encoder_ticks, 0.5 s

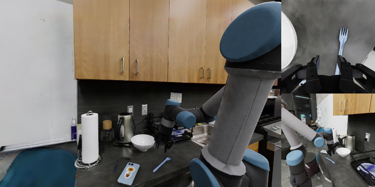R joints -214 -104 146 -141 -81 55, 368 -38 85, 21 4 -98, -98 -3 -21, 38. Camera 37 555 455, 64 -76 -6, -76 -64 1
-382,869,3706,442,1125,2676,38

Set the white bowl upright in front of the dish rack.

-531,895,3697,331,1322,2451,47
